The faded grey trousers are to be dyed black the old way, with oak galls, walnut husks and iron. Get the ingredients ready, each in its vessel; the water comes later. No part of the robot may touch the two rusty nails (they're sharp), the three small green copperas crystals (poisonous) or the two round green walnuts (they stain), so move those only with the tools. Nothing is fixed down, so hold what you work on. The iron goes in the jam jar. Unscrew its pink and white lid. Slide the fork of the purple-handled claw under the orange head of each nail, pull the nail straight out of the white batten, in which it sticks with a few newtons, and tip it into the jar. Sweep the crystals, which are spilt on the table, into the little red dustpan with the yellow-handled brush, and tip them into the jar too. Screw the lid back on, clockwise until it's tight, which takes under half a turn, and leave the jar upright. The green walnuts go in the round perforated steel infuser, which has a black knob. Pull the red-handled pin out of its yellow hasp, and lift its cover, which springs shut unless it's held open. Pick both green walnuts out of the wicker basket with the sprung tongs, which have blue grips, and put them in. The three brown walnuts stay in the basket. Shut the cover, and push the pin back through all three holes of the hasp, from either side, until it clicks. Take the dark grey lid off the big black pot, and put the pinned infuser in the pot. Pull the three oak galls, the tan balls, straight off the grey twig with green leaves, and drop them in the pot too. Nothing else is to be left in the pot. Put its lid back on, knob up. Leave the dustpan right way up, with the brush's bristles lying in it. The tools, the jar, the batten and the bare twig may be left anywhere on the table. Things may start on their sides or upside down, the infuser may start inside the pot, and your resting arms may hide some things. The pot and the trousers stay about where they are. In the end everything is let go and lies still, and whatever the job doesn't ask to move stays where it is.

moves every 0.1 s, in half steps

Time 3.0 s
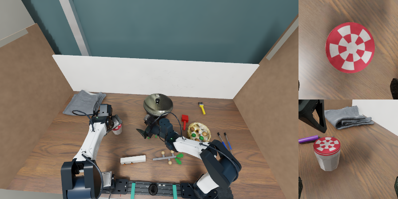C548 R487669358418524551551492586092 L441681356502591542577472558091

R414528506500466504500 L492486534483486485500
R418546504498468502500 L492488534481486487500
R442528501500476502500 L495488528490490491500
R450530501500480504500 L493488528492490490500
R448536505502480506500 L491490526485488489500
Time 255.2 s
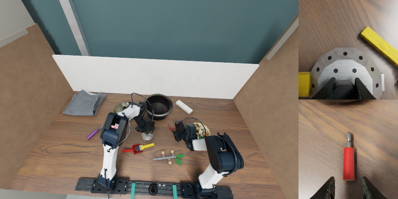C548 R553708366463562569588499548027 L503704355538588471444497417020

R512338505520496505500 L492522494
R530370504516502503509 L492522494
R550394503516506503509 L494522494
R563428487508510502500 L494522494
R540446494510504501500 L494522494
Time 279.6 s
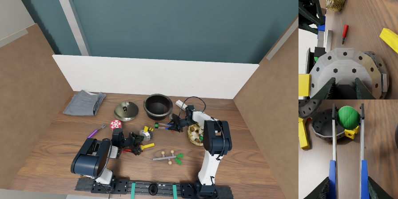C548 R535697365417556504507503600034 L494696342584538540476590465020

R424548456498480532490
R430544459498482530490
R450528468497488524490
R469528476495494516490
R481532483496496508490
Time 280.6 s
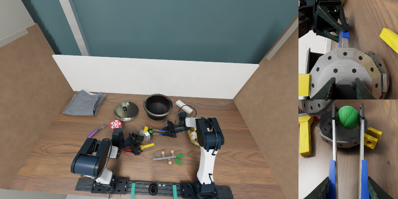C548 R525708360411546498498501600034 L494696342584538540476590465020

R497480510504500504490
R494480508504500504490
R495480510506500504490
R495480510504500504490
R494480508504500504490
R494480508504500504504
R496482506504500504490
R496486506502500504493
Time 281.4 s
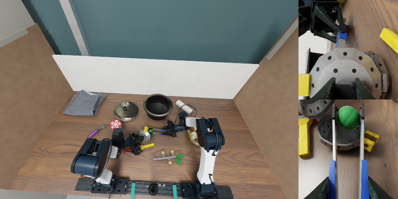C548 R525706361411546499498499600034 L494696342584538540476590465020

R496492502502500504493
R498496500500500502493
hold
hold
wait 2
R480506493494500500490
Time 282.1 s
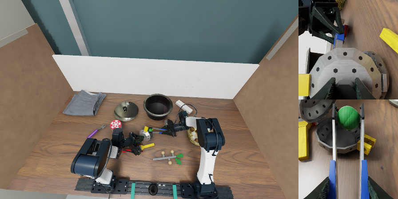C548 R525705362410544499498498600034 L494696342584538540476590465020

R463512490492500502490
R465512488490500502490
R465518478486500503490
R471520479488500503490
R473522479488500501490
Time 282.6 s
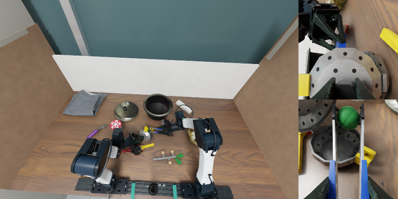C548 R518705362409542499498497600034 L494696342584538540476590465020

R475522479488498501504
R483526481490498499500
R489530483492498498490
R495538484494498498490
R497544482496498498490
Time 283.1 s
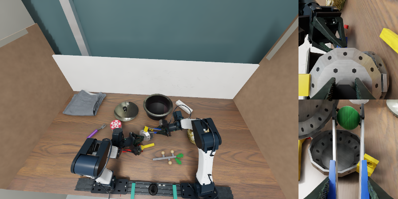C548 R515705362409541499497495600034 L494696342584538540476590465020

R499550480494498498490
R499548478490498497490
R501546478490498497504
R499542480490498497490
R501542480490498497493
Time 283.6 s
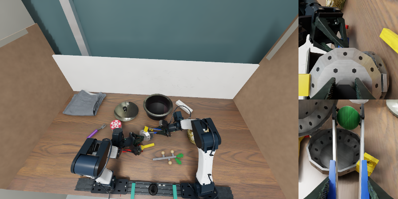C548 R515706362409541500497494600034 L494696342584538540476590465020

R501542480490498497493
R499542480490498497493
R499534482492498496490
R499518490
R502506498
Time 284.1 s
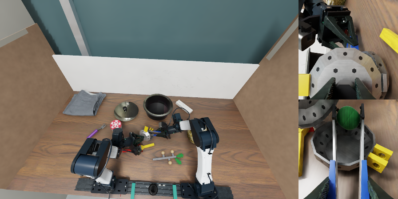C548 R515711359409542497496499600034 L494696342584538540476590465020

R502504500
R502504500
R502504500
R502504500500500500504
hold
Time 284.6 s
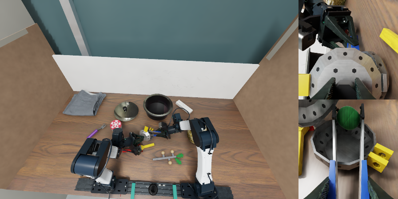C548 R515711359409542497496499600034 L494696342584538540476590465020

R502502500500500500490
hold
hold
R500500502500500500514
hold
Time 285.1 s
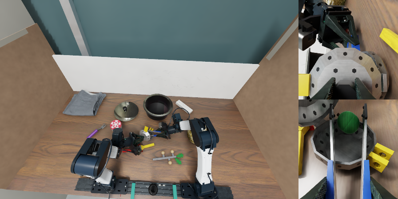C548 R515711359409542497495498600043 L494696342584538540476590465020

hold
R500500502500502500491
R500498502500502500491
R500498500498502500495
hold
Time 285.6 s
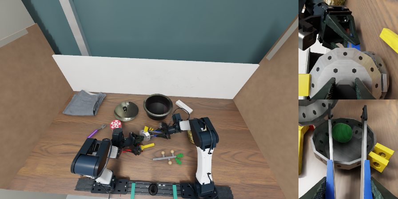C548 R515711359409542497495498600040 L494696342584538540476590465020

hold
hold
hold
hold
hold
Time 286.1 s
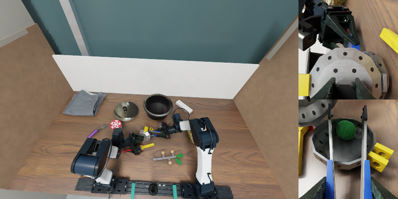C548 R515711359409542497496499600040 L494696342584538540476590465020

hold
hold
hold
hold
hold
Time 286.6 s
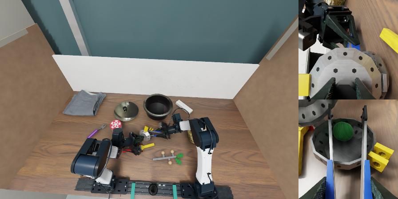C548 R515711359409542497496499600040 L494696342584538540476590465020

hold
hold
hold
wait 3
R511454517506504498500
R520406533510510496500
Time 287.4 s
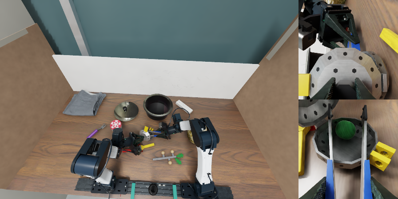C548 R515710358410544496497501600040 L494696342584538540476590465020

R532370548506522494500
R545354568502536494500
R552362571492544494500
R553376563484548495500
R553384557480548495500
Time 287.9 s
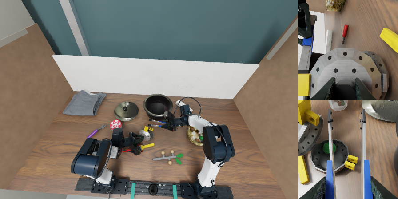C548 R525687366415550514520507598040 L494696342584538540476590465020

R553388551480548495500
R554400543482548495500
R556412533482550495500
R557442511480548495500
R556466495476548495500
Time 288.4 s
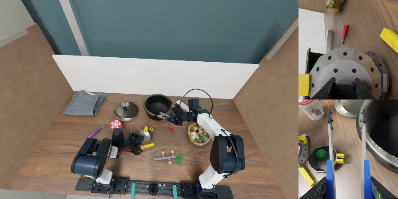C548 R536673370424558531549519585040 L494696342584538540476590465020

R557486481476548495500
R559502471474550495500
R558506467474550493500
R557506469476550493500
R557506469476550493500
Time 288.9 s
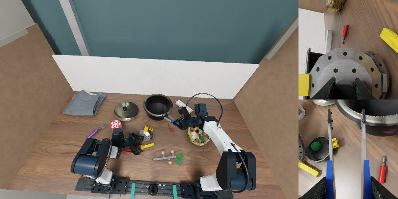C548 R547675362439568541573528562040 L494696342584538540476590465020

R557510469476550493500
R557510471478550493500
R555508473478550491500
R555506477478550491500
R555506481480550491500
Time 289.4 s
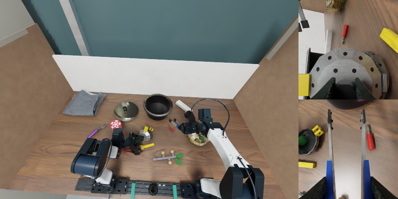C548 R557678354456578545589532532040 L494696342584538540476590465020

R558494493484550491500
R558480501488550491500
R558484505484550491500
R561488509484550491500
R561484513486550491500
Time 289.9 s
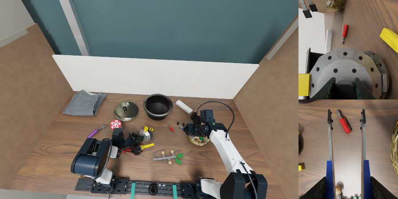C548 R566680349474587542596529499040 L494696342584538540476590465020

R561484511483550489500
R561484511483550489500
R561484513483550489500
R563484513485550489500
R563484513485550489500
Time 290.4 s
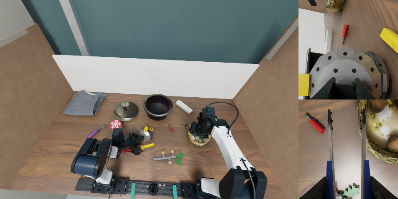C548 R576679346490594532592521467040 L494696342584538540476590465020

R563484511485550489500
R563484509483550487500
R563486509483548487500
R563486509485548487500
R565486509485548487500
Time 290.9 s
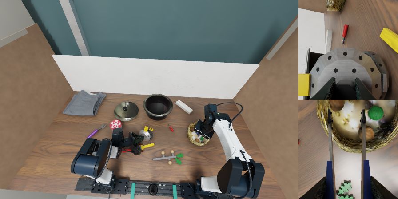C548 R586679342503598518579508440040 L494696342584538540476590465020

R562486507485548487500
R555490511487542487500
R547494512489536489500
R533506510494524492500
R523512511498514494500
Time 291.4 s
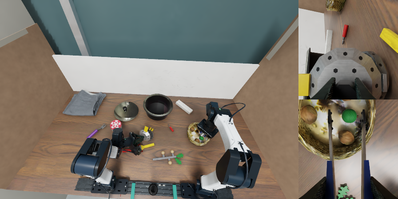C548 R592680341510599507564499424040 L494696342584538540476590465020

R514514509498506496500
R512520505496504496500
R510524505
R510522505
R504516508498500500500
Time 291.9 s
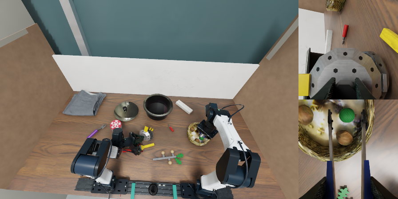C548 R592682341510599506563498422040 L494696342584538540476590465020

R499510510498498502500
R499508512
R499508512
R499506512
R501506512
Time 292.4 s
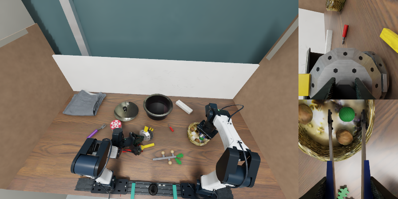C548 R592683341510599505563498422040 L494696342584538540476590465020

R501506512
R501502512
R501498510
R502494510
R502494508
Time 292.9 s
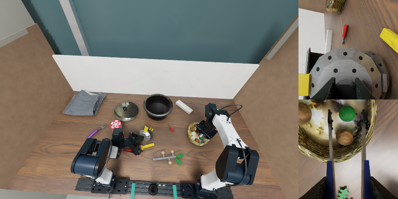C548 R592684341509600504563497422040 L494696342584538540476590465020

R500494508
R500496504
R500496502
hold
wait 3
R508494496504484494500
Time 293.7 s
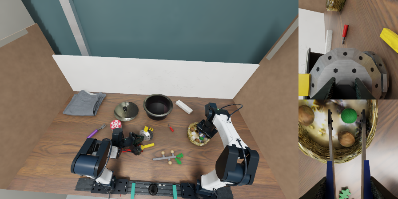C548 R592683342509599505564498423040 L494696342584538540476590465020

R517488489505468488500
R513498487502464492500
R509512482496468498500
R510520492489480511500
R508520504483488519500
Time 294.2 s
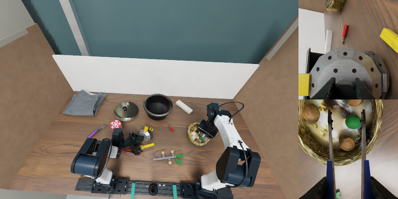C548 R594683344508599507576499435040 L494696342584538540476590465020

R508526510483494519500
R509528512489496513500
R508534494490500506500
R507534484490502501500
R505536476490504499500
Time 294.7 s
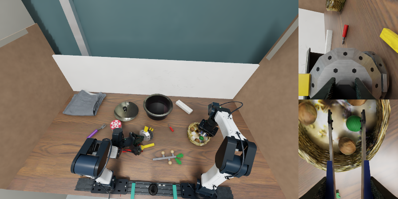C548 R596688346502600501577499436040 L494696342584538540476590465020

R503540476490504501500
R503540476490504501500
R505536480492504498500
R505536478490504499500
R505536478490504499500
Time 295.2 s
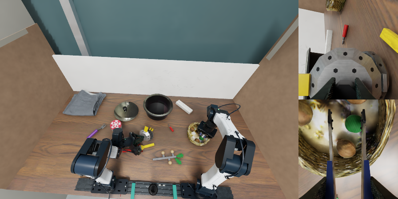C548 R596693345503600501577499436040 L494696342584538540476590465020

R505536478492504498500
R503534478490504501500
R501526478490504501500
R503520480492504500500
R503516480494504500500
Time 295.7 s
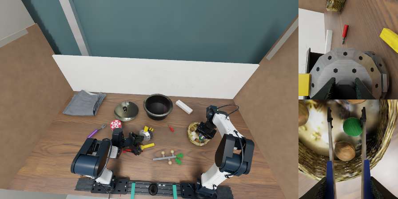C548 R596695345503600500577498436040 L494696342584538540476590465020

R503516480492504500500
R503516480492504500500
R501512484494502500500
R501508488
R502504494
